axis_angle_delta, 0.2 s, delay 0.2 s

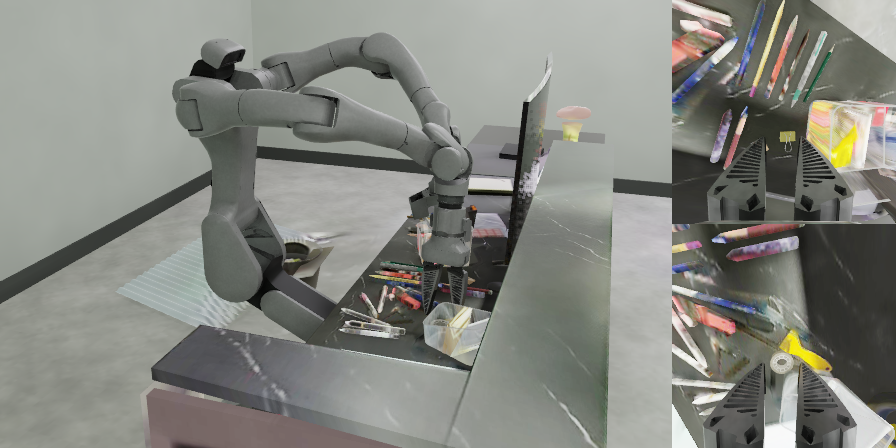R 326 -181 45, 0 -15 -99, 97 -22 4, 59. L 300 118 46, 11 19 -98, -36 92 14, 58. Base. Camera 572 -1674 797, -30 89 -34, 95 32 0

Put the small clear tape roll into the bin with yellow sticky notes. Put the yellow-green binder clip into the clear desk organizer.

right position: -0.3 -0.3 -1.3; rotation: -0.49 0.86 0.14 0.2; gripper: 5.9
left position: 0.1 0.6 -1.6; rotation: 0.59 0.26 0.77 0.3; gripper: 5.9
base: 0.0 0.0 0.0
